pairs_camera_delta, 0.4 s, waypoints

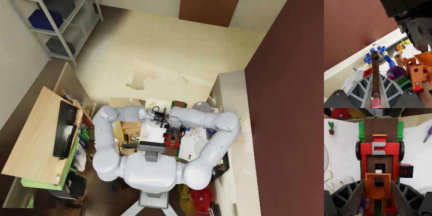R 86 178 1308, 0 52 85, -98 -18 11, 36. L 92 88 1339, 97 20 15, -21 98 2, 9. Camera 1355, 2 -48 -88

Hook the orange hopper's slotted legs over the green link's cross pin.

R: position x=+0 y=+0 z=+0 rotation rx=+0.0 ry=+0.0 rz=-0.1 grip=-36 | L: position x=-2 y=+5 z=+0 rotation rx=+7.8 ry=+1.6 rz=-1.1 grip=-9
